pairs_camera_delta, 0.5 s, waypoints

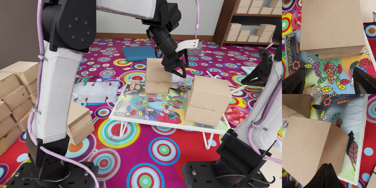R 363 -43 485, -42 25 87, 86 42 30, 0. L 164 -92 527, 64 65 41, -35 72 -60, 58. Camera 623, 2 -82 -57

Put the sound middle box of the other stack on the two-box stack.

R: position x=-6 y=-4 z=-3 rotation rx=+0.2 ry=-1.4 rz=+1.9 | L: position x=+5 y=+2 z=+10 rotation rx=+0.4 ry=-1.1 rz=-0.3 grip=+1
